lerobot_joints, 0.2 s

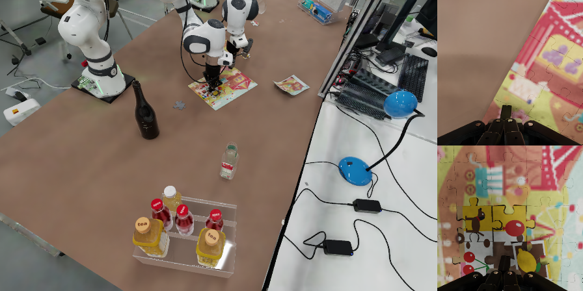R joints 19 23 9 -134 -5 157 -35, 446 -284 15, -1 0 -100, 92 -38 -1, 0. L joints -52 56 -2 -72 4 127 -62, 457 -58 15, -1 2 -100, 14 -99 -2, 0. Camera 851 -1140 873, -20 53 -82, 90 44 6
{"right_j1.pos": 18.8, "right_j2.pos": 23.0, "right_j3.pos": 8.7, "right_j4.pos": -134.0, "right_j5.pos": -5.2, "right_j6.pos": 157.1, "right_j7.pos": -35.5, "right_grip.pos": 0, "left_j1.pos": -51.8, "left_j2.pos": 56.0, "left_j3.pos": -2.0, "left_j4.pos": -72.5, "left_j5.pos": 3.9, "left_j6.pos": 127.2, "left_j7.pos": -62.1, "left_grip.pos": 0}

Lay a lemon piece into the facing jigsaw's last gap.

{"right_j1.pos": 18.4, "right_j2.pos": 23.1, "right_j3.pos": 9.2, "right_j4.pos": -133.8, "right_j5.pos": -4.6, "right_j6.pos": 157.4, "right_j7.pos": -35.9, "right_grip.pos": 1, "left_j1.pos": -51.7, "left_j2.pos": 56.4, "left_j3.pos": -2.0, "left_j4.pos": -73.9, "left_j5.pos": 4.0, "left_j6.pos": 129.4, "left_j7.pos": -62.1, "left_grip.pos": 0}
